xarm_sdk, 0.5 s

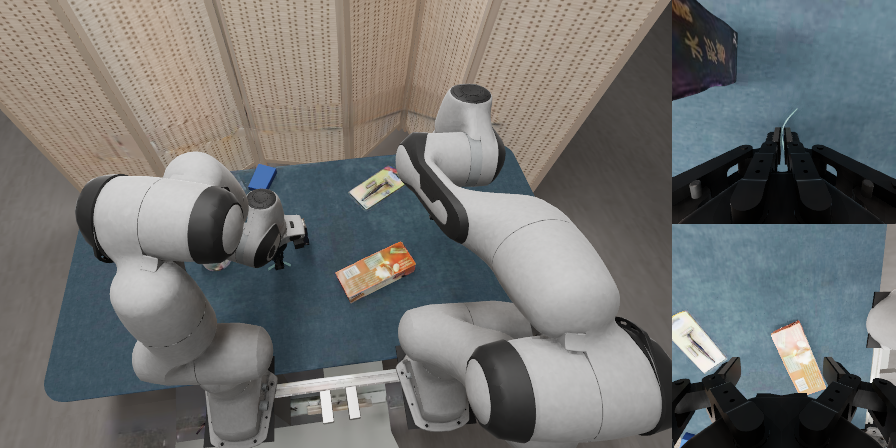R 329 -257 300, -1 2 -100, -100 2 1, 85. L 335 149 26, 0 1 -100, -98 -18 0, 4. Camera -195 9 1095, 52 -3 -86, -8 -100 -1
right.set_servo_cartesian([329.2, -257.3, 300.3, 179.6, 1.0, -91.1])
right.set_gripper_position(849)
left.set_servo_cartesian([334.8, 148.8, 25.5, 180.0, 0.6, -79.4])
left.set_gripper_position(39)

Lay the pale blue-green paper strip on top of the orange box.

left.set_servo_cartesian([322.5, 105.6, 97.6, 179.9, 0.6, -79.4])
left.set_gripper_position(0)
